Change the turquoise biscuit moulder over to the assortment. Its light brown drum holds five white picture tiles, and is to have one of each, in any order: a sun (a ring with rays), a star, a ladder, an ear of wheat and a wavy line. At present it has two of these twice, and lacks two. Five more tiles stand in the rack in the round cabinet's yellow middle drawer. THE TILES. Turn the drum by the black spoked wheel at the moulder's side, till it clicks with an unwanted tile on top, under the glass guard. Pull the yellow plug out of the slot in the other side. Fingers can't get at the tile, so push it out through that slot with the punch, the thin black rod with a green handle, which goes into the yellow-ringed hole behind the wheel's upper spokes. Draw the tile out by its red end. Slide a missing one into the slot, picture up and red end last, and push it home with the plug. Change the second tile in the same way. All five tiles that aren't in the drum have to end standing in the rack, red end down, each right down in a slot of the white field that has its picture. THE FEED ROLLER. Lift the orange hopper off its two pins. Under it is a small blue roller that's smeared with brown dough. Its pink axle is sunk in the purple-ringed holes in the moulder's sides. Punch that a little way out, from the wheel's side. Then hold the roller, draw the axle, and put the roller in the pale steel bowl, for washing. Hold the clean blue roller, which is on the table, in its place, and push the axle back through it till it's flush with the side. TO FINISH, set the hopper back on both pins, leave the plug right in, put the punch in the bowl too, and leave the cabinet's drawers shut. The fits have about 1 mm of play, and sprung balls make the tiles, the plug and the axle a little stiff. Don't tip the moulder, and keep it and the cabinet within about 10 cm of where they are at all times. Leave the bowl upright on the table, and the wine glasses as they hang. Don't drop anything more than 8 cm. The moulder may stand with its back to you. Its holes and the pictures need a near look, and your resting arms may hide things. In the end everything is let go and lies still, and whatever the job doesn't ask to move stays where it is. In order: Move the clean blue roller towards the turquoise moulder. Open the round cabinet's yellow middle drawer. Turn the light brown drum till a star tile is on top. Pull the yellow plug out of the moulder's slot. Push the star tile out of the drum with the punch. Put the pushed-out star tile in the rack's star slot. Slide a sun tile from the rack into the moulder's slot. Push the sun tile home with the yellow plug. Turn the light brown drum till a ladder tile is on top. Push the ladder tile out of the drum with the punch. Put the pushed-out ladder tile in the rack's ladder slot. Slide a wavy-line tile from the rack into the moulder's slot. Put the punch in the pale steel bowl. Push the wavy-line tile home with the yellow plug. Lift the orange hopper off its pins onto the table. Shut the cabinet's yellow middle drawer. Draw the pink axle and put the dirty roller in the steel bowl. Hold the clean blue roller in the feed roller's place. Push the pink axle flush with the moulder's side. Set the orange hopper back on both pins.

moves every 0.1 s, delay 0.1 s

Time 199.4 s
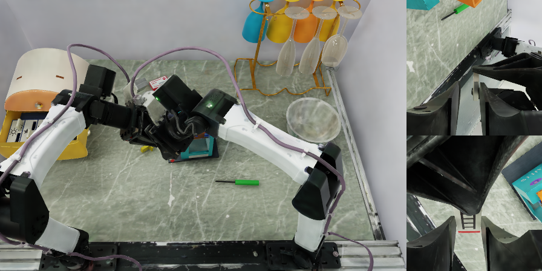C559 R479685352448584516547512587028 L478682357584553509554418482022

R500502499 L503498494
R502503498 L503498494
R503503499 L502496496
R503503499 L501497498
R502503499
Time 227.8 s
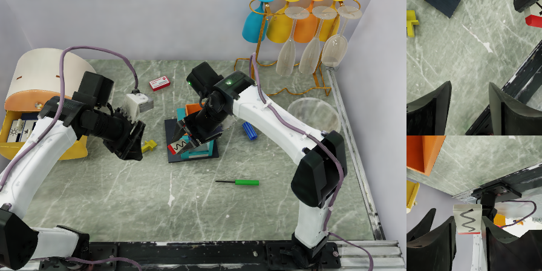C559 R488689356455589492556521420028 L463689352557579523561478424044

R508508493490507497490 L522487506534509516500
R508507493492505497490 L528484505524504509500
R508507493493504497490 L534483503516500504500
R508508492494503497490 L534483503510497501500
R507506493495502498490 L533481505507496498500
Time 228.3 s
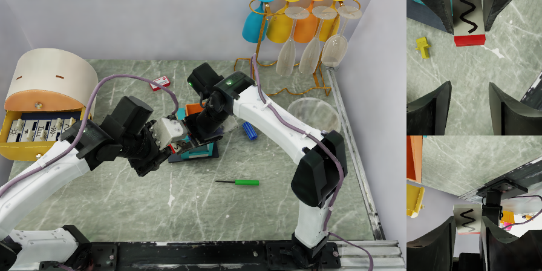C559 R488690355455589490551516415028 L475689346549581533546509411044

R505502495497501499490 L523478511507494496500
R502497498 L513478513507494495500
R501496499 L507480514507494495500
R500496499 L506481514507495495500
R500498500 L506481513506495495500
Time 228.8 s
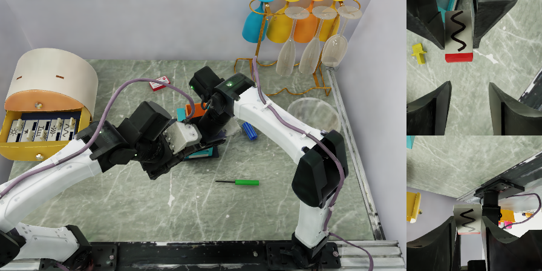C559 R490691354457589487550511414028 L481689345547581534545511412044

L506481513506496494500
L506483511506496495500
L504489508504497496500
L501495504502498498500
L500497501
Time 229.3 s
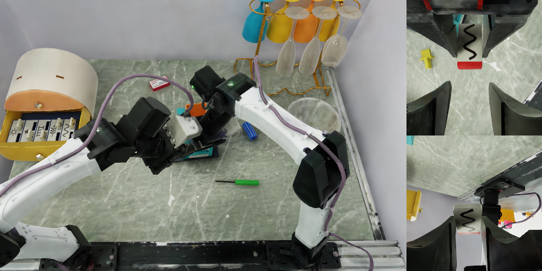C559 R490690354456589487549512414028 L482685348549577540549513414044

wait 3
L505498502501501498500
L510497504503502497500
L513499506502502497500
L514502506502502498500
L514507506
